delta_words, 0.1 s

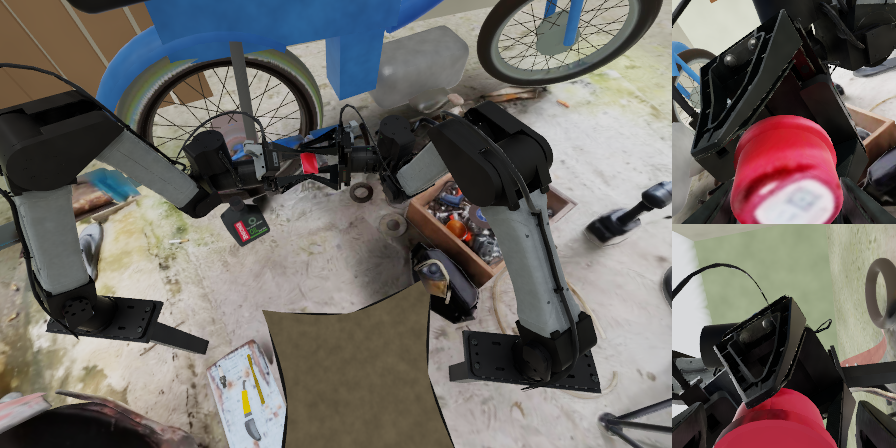R -85 503 439, -100 -4 -1, -4 99 -15, 72. L -97 507 432, 97 8 22, 17 40 -90, 49. Camera 1034, -5 87 49, 100 6 0

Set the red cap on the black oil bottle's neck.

R right 28 down 5 near 2 tipaway 1 tipright 1 open 2 L left 18 down 2 tipnear 1 ccw 1 tipleft 1 close 41
